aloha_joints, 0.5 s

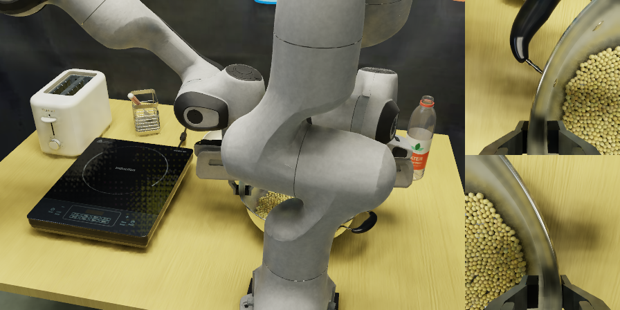R joints -10 0 -13 -168 -11 162 26, 282 -487 79, -12 -2 -99, 14 -99 0, 11. L joints -44 43 -26 -101 27 138 -47, 248 -233 79, 1 -1 -100, 14 -99 1, 11. Camera -612 -403 745, 82 18 -55, 22 -98 0
[-0.761, 0.750, -0.460, -1.769, 0.475, 2.410, -0.826, 0.14, -0.167, 0.002, -0.220, -2.940, -0.194, 2.831, 0.446, 0.14]

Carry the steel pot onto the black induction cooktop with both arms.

[-0.625, 0.498, -0.533, -2.009, 0.372, 2.410, -0.735, 0.00, -0.064, -0.303, -0.125, -2.983, -0.137, 2.564, 0.586, 0.00]
